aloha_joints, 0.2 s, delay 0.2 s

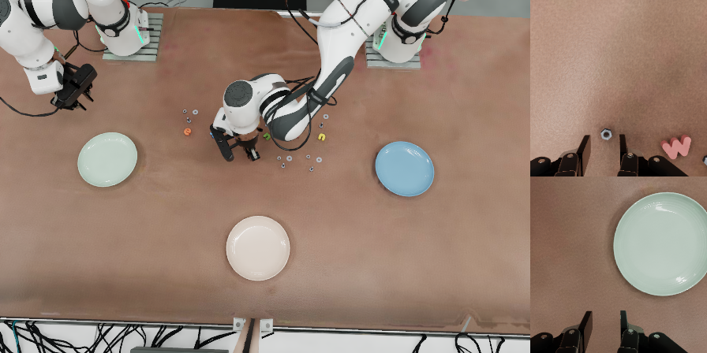R joints 6 -23 -7 -160 -5 139 -59, 361 -530 174, 0 1 -100, 88 -47 0, 32. L joints -36 50 -18 -82 20 128 1, 455 -30 35, 1 1 -100, -89 -45 -1, 33. Camera 870 25 1033, -31 0 -95, -2 100 1
[-0.627, 0.880, -0.322, -1.433, 0.342, 2.234, 0.016, 0.37, 0.106, -0.404, -0.126, -2.801, -0.079, 2.419, -1.037, 0.36]

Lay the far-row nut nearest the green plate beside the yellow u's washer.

[-0.625, 0.903, -0.322, -1.427, 0.342, 2.252, 0.018, 0.36, 0.106, -0.404, -0.126, -2.801, -0.079, 2.419, -1.037, 0.36]
